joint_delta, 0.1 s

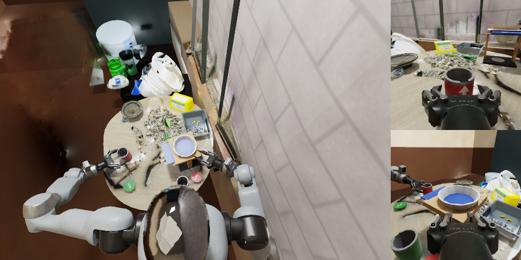R joints -85 68 30 123 1 -27 -52, 388 -58 183, 52 76 -39, 83 -56 1, 37. L joints 43 -16 47 -61 -78 -41 53, 439 397 55, 57 -75 -33, -79 -61 1, 91. Camera -13 -34 1281, 45 -1 -89, -2 -100 1

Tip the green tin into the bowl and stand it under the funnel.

R497499498497497495501499 L516536500491472485528501
